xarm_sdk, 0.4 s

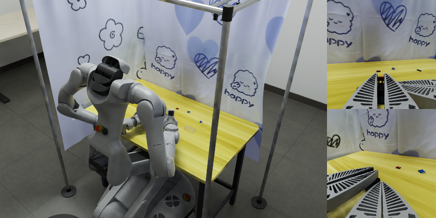R 467 67 19, 68 65 -34, 66 -75 -10, 0. L 469 103 48, 98 -17 -12, -17 -99 0, 17. Camera -849 -995 1239, 63 53 -56, 64 -77 0
right.set_servo_cartesian([467.3, 66.8, 19.4, -164.0, -69.1, 26.4])
right.set_gripper_position(0)
left.set_servo_cartesian([469.5, 102.6, 48.4, 177.6, -83.2, -7.3])
left.set_gripper_position(118)

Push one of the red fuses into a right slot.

right.set_servo_cartesian([467.6, 66.6, 19.6, -164.0, -69.1, 26.3])
left.set_servo_cartesian([469.1, 103.9, 39.0, 179.5, -83.1, -9.0])
left.set_gripper_position(89)
